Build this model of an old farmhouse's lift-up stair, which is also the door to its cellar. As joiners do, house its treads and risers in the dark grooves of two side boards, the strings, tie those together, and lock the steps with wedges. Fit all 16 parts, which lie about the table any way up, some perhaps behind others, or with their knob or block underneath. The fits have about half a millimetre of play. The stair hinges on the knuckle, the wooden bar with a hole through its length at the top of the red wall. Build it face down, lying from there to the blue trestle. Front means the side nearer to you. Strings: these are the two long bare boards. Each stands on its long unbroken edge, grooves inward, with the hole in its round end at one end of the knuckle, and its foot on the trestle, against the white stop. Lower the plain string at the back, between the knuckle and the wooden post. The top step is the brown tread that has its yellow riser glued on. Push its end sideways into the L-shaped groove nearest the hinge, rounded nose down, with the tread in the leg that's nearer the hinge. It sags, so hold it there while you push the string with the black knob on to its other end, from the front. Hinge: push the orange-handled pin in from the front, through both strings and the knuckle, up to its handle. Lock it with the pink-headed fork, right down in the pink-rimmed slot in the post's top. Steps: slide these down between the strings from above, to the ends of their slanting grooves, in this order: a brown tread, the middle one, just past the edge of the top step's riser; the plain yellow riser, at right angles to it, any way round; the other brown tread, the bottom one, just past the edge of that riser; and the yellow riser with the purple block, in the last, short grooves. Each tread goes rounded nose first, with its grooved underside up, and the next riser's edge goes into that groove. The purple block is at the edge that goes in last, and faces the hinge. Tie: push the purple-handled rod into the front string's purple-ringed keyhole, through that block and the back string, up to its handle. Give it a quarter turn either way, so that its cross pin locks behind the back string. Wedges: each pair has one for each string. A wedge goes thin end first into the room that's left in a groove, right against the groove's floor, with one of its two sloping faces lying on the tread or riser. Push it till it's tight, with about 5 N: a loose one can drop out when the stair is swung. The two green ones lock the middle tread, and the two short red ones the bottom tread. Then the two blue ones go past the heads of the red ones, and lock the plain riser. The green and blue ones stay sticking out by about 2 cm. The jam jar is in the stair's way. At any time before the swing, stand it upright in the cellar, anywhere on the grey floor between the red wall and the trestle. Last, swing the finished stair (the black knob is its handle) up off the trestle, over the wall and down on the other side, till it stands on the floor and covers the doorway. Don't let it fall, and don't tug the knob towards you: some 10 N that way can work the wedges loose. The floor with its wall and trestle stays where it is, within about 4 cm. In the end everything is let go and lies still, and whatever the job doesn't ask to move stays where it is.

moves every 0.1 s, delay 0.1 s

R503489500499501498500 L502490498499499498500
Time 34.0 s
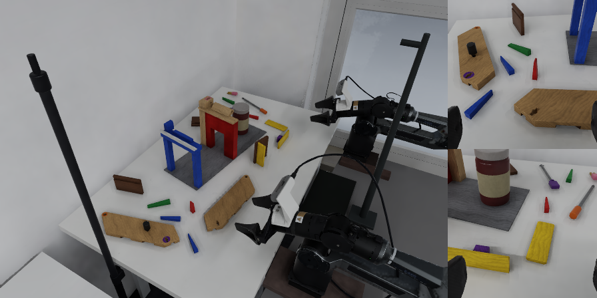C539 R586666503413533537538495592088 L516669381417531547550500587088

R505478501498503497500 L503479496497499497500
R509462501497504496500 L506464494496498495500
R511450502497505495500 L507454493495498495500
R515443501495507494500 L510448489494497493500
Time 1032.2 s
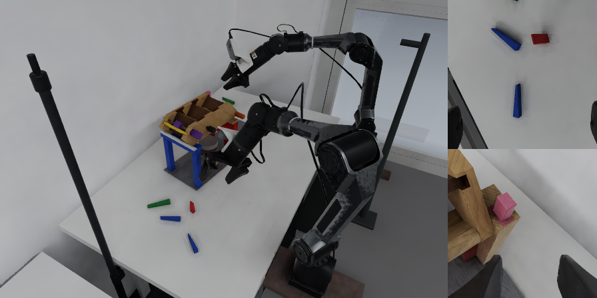C539 R501640507427567508485473595038 L498661399451587492576548545088

R501518541499514500500 L521520505510502483500
R502518540499514500500 L521519508511502483500
R502517537500513500500 L519517509512502485500
R502510527502509500500 L514514511510501488500
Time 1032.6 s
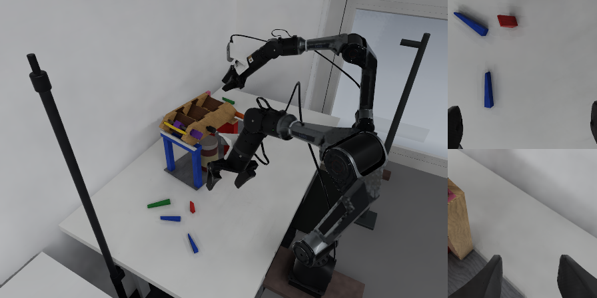C539 R501647517430570514499479598038 L503664397463593496582534546088

R502506523502507500500 L512512513510501491500
R503504520503506501500 L510510514511500492500
R503503520503506501500 L510509514511500492500
R502501519503505501500 L508509515511500492500
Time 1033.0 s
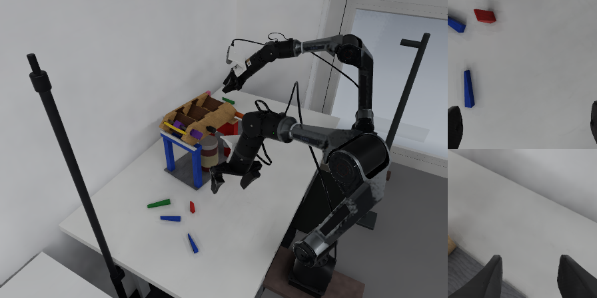C539 R502653524433572519509483598038 L507665397471596502585524546088

R502501516504503501500 L507508515510500493500
R502499514504502501500 L506508515510499494500
R502497513504502502500 L506508515509499495500
R502497513504502501500 L506508515509499495500
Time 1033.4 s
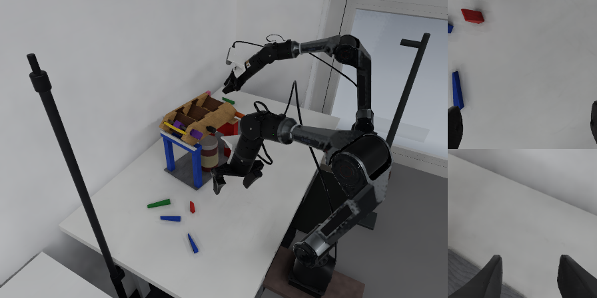C539 R502655527434573521513485598038 L508665398475597505587520546088

R502498513504502501500 L505508516509499495500
R502497511505502501500 L504507516509499495500
R502494509505501501500 L503507515509498496500
R502492507506500502500 L502507515508498497500
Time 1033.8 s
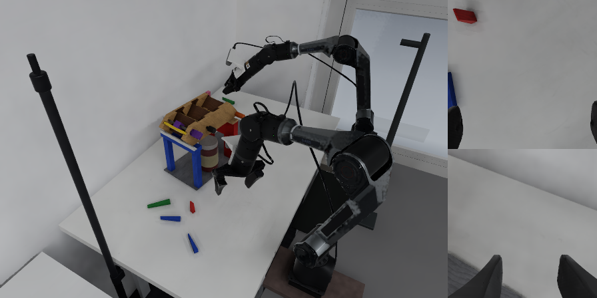C539 R502657529436573522518486597038 L509666398478597507587517546088

R501492506506499501500 L502507515508498497500
R501492506506498501500 L502507515508498497500
R501491505506498501500 L501507514508498497500
R501491505506498501500 L501506514507498497500
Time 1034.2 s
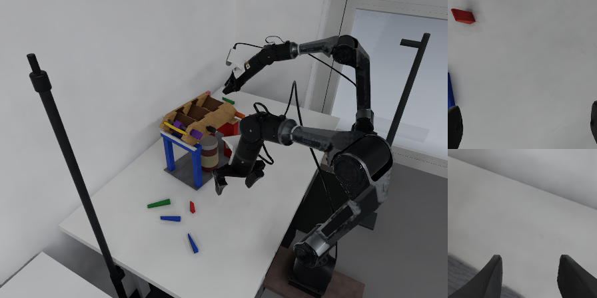C539 R502657530436573522518486597038 L510666398478597507587516546088

R501491505506498501500 L501506515507498497500
R501491504506498501500 L501506515507498497500
R501491504506498501500 L501506515507498497500
R501490504506498502500 L501506514507498497500
R501491505506499501500 L501506515507498497500
R501491504506498501500 L501506515507498497500
R501491504505498501500 L501506515507498497500
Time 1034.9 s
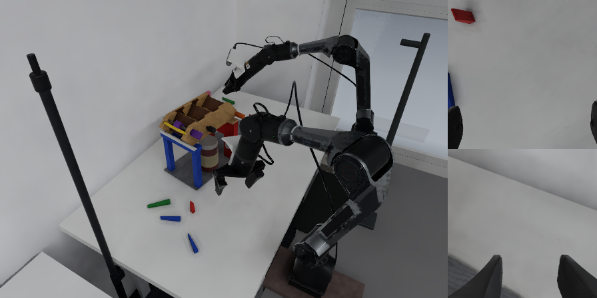C539 R502657530436573523518486597038 L510666398478597507587516546088

R501491504506498501500 L501506515507498497500
R501491504506498501500 L501506515507498497500
R501491505505499501500 L501506513506498498500
R501491504505499502500 L501505509504499498500
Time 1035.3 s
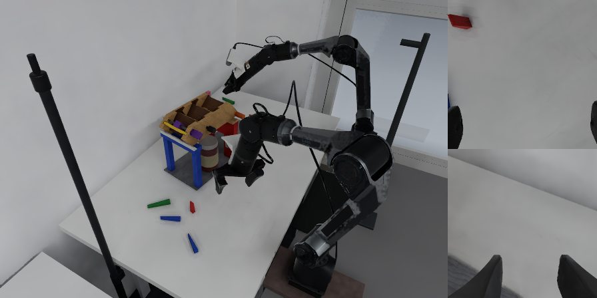C539 R502657530436573523517485597038 L510666400479597511587514547088

R501491504505499502500 L501504504
R501491504505499502500 L501503503
R501491504505499501500 L501503502
R501491504505498501500 L501503502
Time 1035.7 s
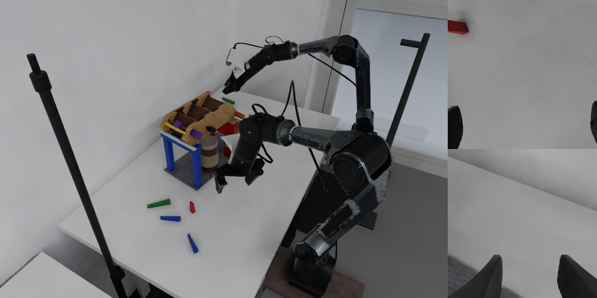C539 R502657530435573523518485597038 L510667401479597512587513548088

R501491504505499501500 L501503502
R501491503505499501500 L501503502
R501491503504499501500 L501503502
R501491503504498501500 L501502502
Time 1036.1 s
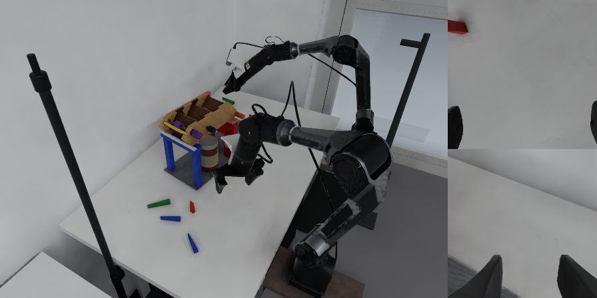C539 R502657530436573523518485597038 L510667401480597513587512548088

R501491502504498501500 L500501502
R501491502504498501500
R501491502504499502500
R501491502504499502500
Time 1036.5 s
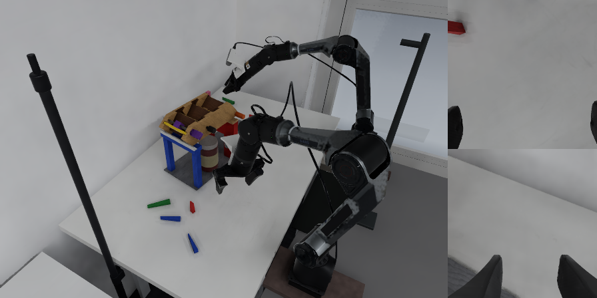C539 R502657530436573523517484597038 L510667401480597513587511548088

R501491502504499502500
R501491502503499501500
R501490502503499501500
R501490502503499502500
R501490502504499501500
R501490502504499501500
R501490502504499501500
R501490502504499501500
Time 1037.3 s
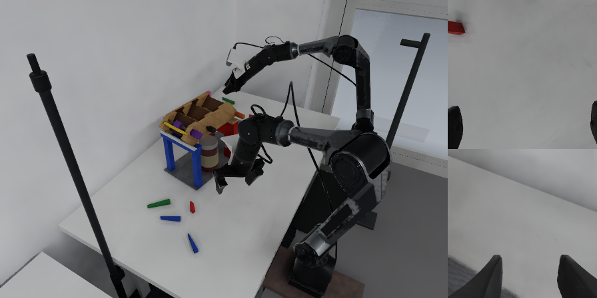C539 R503657530436573523517484597038 L510667401480597513587511548088

R501490502504499501500
R501490502504499501500
R501490502504498501500
R501490502504498501500
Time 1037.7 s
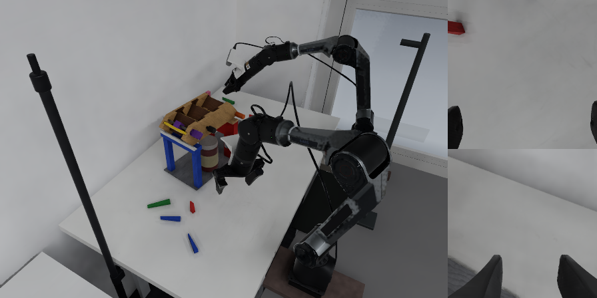C539 R503657530436573523518484597038 L510667401480597513587511548088

R501490502504498501500
R501490502504499501500
R501490502504499501500
R501490502503499501500
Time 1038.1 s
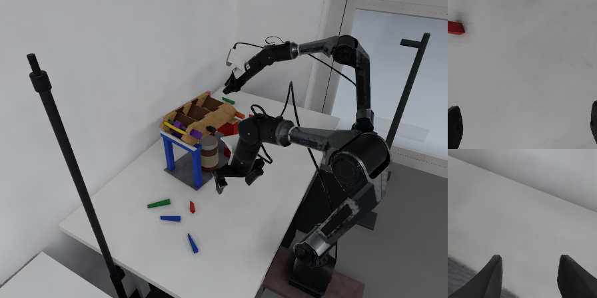C539 R503657530436573523517484597038 L510667401480597513587511548088

R501490502503499502500
R501490502504499501500
R501490502504499501500
R501490502504499501500
R501490502504499501500
R501490502504498501500
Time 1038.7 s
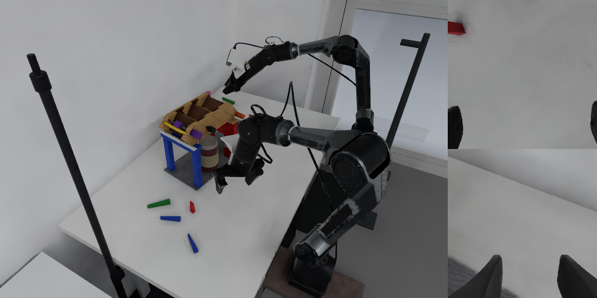C539 R503657530436573523518484597038 L510667402480597513587511548088

R501490502504498501500
R501490502504498501500
R501490502504499501500
R501490502504499501500
R501490502503499502500
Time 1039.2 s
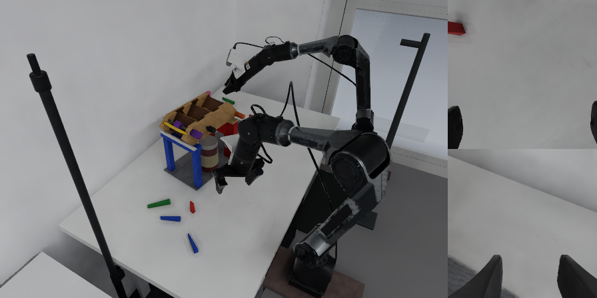C539 R503657530436573523517484597038 L510667402480597513587511548088

R501490502503499501500
R501490502504499501500
R501490502504499501500
R501490501503499501500
R501490502504499501500
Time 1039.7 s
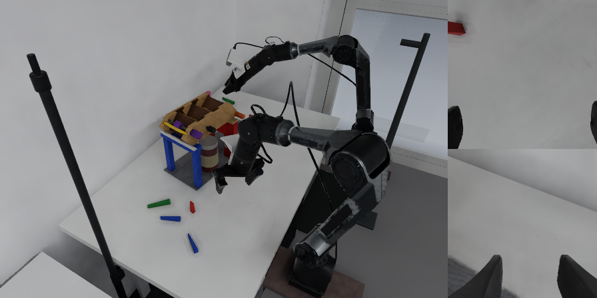C539 R503657530436573523518484597038 L510667402480597513587511548088

R501490502504498501500
R501490501504498501500
R501490502504498501500
R501490502504499501500
R501490502504499501500
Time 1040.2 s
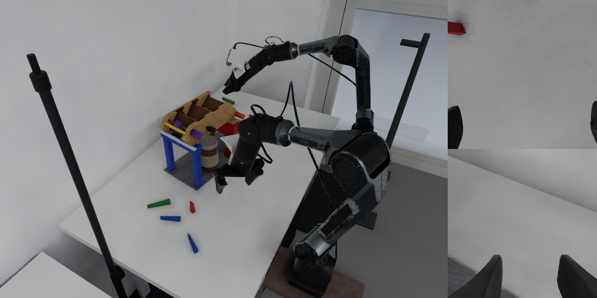C539 R503657530436573523517484597038 L510667402480597513587511548088

R501490502503499502500
R501490502503499501500
R501490502504499501500
R501490502504499501500
R501490502503499501500
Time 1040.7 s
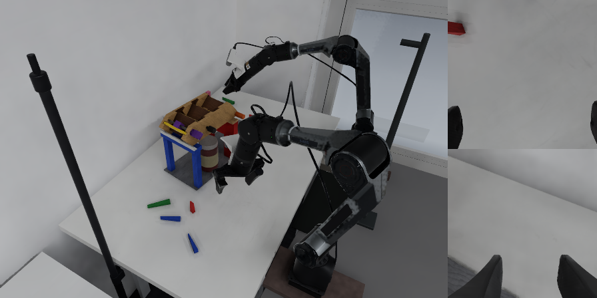C539 R503657530436573523518484597038 L510667402480597513587511548088

R501490502504499501500
R501490502504498501500
R501490501504498501500
R501490502504498501500
R501490502504499501500
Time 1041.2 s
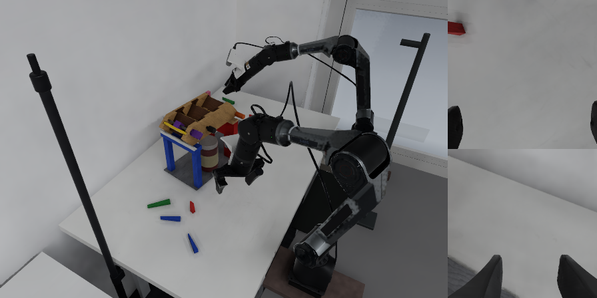C539 R503657530436573523517484597038 L510667402480597513587511548088

R501490502504499501500
R501490502503499501500
R501490502504499501500
R501490502504499501500
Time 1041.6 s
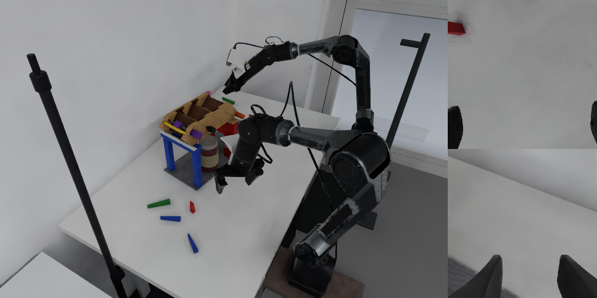C539 R503657530436573523518484597038 L510667402480597513587511548088

R501490501504499501500
R501490501504498501500
R501490502504498501500
R501490501504498501500
R501490502504499501500
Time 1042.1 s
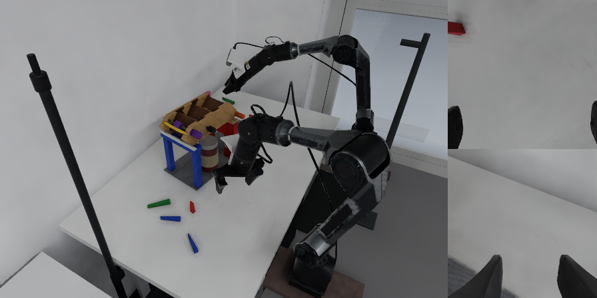C539 R503657531436573524517484597038 L510667402480597513587511548088

R501490502504499501500
R501490501503499502500
R501490501503499501500
R500490501504498501500
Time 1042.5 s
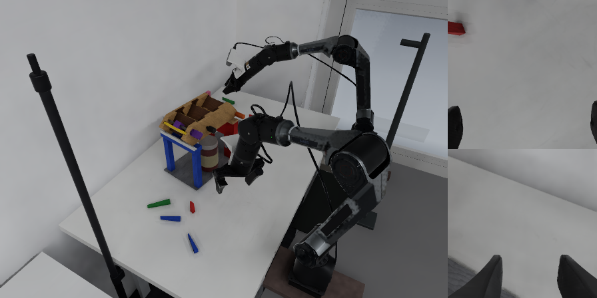C539 R503657531436573524518484597038 L510667402480597513587511548088

R501490502504498501500
R503500513501504501500 L505499503505500497500
R506509525499509501500 L510498506509501494500
R508514531498512501500 L512497508512501493500
R510520535498513500500 L513495509513502493500
